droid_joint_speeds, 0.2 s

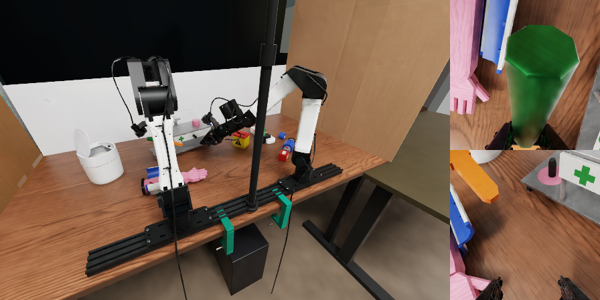R joints 38 91 44 16 -17 -3, 312 56 142, 46 72 -51, 80 -59 -11, 36. L joints -2 103 92 -79 7 -98, 330 222 178, -1 -10 -100, 99 12 -2, 15. Camera -386 284 528, 77 -37 -51, -43 -90 0

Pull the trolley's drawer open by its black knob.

[0.23, 0.33, 0.81, -0.87, 1.17, 0.73, 0.62, 0.01, 0.03, 0.04, -0.02, -0.02, -0.01, 1.00]
